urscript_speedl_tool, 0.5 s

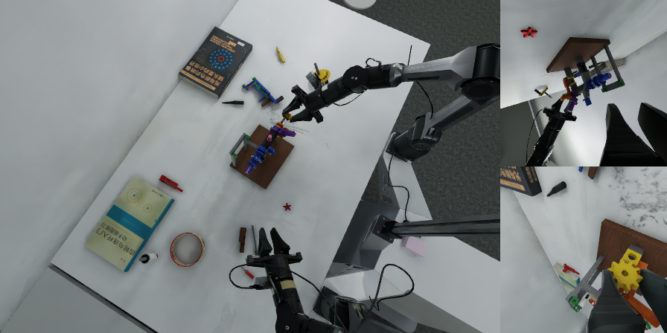R 127 751 373, -70 70 -13, 67 59 -45, 32. L 46 697 0, -20 47 86, -93 -36 -2, 26. Camera 876, 0 97 26, 100 0 0

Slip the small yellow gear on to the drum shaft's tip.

speedl(in_tool([-0.017, -0.001, 0.009, 0.00, 0.00, 0.00]), a=5) # right
rq_move(198) # right
speedl(in_tool([0.000, 0.000, 0.000, 0.00, 0.00, 0.00]), a=5) # left
rq_move(184) # left
